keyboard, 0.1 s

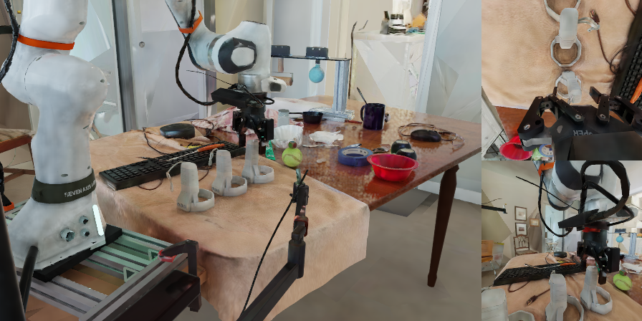R 33 392 1181, 0 100 0, -66 0 75, 76. Camera 492, 0 34 94, 100 0 0

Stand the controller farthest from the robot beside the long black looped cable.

> x4
